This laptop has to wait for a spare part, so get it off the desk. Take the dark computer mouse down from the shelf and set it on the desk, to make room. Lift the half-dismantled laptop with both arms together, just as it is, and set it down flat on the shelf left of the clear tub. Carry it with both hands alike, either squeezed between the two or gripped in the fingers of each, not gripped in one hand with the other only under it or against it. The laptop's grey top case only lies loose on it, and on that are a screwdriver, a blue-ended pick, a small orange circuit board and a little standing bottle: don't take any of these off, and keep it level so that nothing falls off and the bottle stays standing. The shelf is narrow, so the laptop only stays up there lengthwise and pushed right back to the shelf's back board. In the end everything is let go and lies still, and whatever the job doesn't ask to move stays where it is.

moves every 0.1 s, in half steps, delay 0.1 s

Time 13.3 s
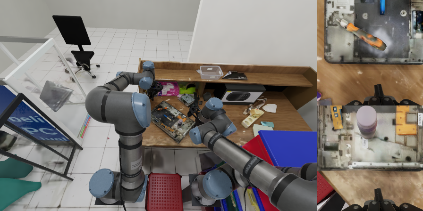C552 R566707362492599507565500576000 L491707428508599493435500424001

hold
hold
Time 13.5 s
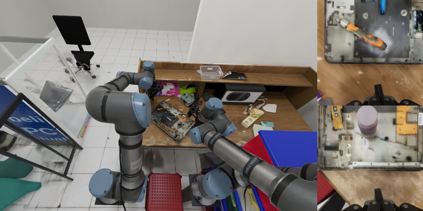C552 R566707361492599507565500576000 L491707428508599493435500424001

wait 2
R498510501 L501512497
R496522499 L502524495
R492548501 L505550490
R487570500 L509576484499502498500
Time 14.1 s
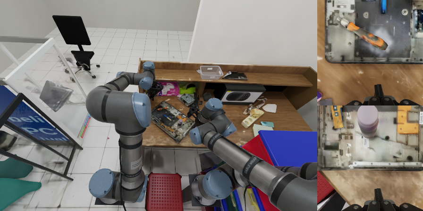C552 R565708361492599507565500576000 L491708428508599494435500424001

R488584502 L509588484
R490590502 L509594484
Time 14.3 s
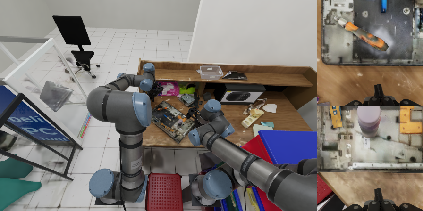C552 R565712361492599507565500576000 L491712427508599494435500424001

R491586503 L510592486
R493582505 L509586488
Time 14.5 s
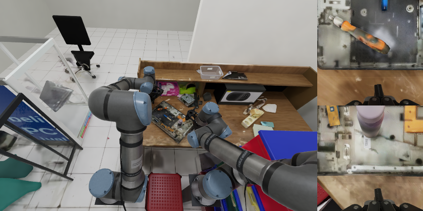C552 R564718361492599507565500576000 L492719426508599494434501425001

R492564507 L509570488
R492550507 L509556488
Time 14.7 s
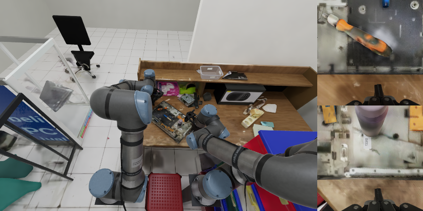C552 R563722362492599507565500576000 L492722426508599494434501425001

R494532506 L507536491
R496520506 L505522492
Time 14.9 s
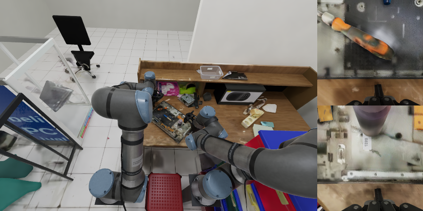C552 R563725362492599507565500576000 L493726425508599494434501425001

R499510503 L502512495
R499506503 L501508496
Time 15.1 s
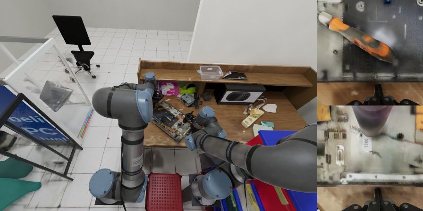C552 R563727362492599507565500576000 L493728425508599494434501425001

L501504497
L501504497
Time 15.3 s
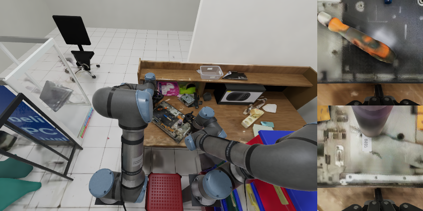C552 R562727362492599507565500576000 L493728425508599494434501425001

hold
hold
